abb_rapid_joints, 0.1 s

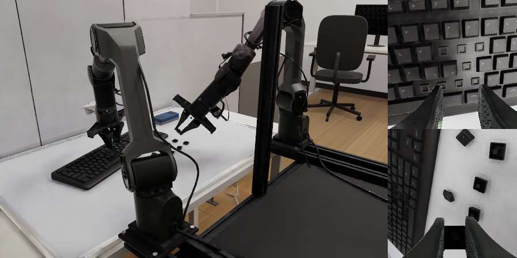R joints 62 93 -37 92 -22 22, 241 -35 104, 57 33 -76, -65 -39 -65, 15. L joints -23 114 -78 -5 49 -32, 378 132 73, 8 -13 -99, 20 -97 15, 26. Camera -427 667 480, 61 -70 -36, -75 -66 0
T_ROB_R: MoveAbsJ [61.8,93.1,-36.7,91.6,-21.7,21.6], vmax, fine, tool0;
T_ROB_R: g_MoveTo 15.4;
T_ROB_L: MoveAbsJ [-22.9,114.2,-78.5,-4.6,49.2,-32.3], vmax, fine, tool0;
T_ROB_L: g_MoveTo 26.2;

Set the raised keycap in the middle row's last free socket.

T_ROB_R: MoveAbsJ [52.5,90.6,-37.8,90.4,-7.0,24.1], vmax, fine, tool0;
T_ROB_R: g_MoveTo 10.1;
T_ROB_L: MoveAbsJ [-20.2,107.5,-71.5,-18.4,43.7,-18.0], vmax, fine, tool0;
T_ROB_L: g_MoveTo 27.0;
